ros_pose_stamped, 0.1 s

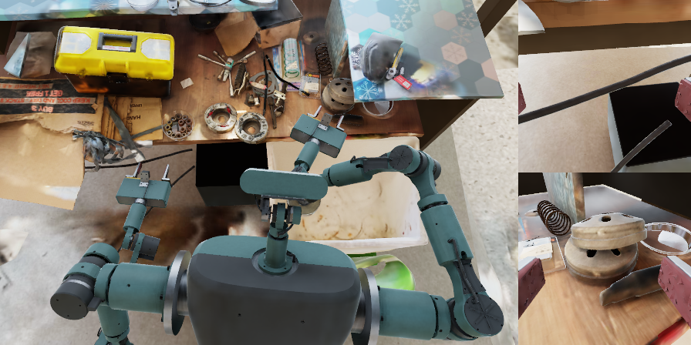R 577 -153 99, 88 -36 -31, -38 -93 0, 66. L 390 416 -30, 94 0 -34, 0 -100 1, 86. Camera -9 30 1100, 35 2 -94, 9 -100 1
right_pose: {position: {x: 0.5769, y: -0.1529, z: 0.0993}, orientation: {x: 0.793, y: -0.157, z: 0.578, w: 0.113}}
right_gripper: {position: 0.0662}
left_pose: {position: {x: 0.3901, y: 0.4158, z: -0.0304}, orientation: {x: 0.817, y: 0.004, z: 0.576, w: 0.003}}
left_gripper: {position: 0.0860}

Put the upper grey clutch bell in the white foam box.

right_pose: {position: {x: 0.5918, y: -0.1607, z: 0.0997}, orientation: {x: 0.786, y: -0.155, z: 0.587, w: 0.116}}
right_gripper: {position: 0.0524}
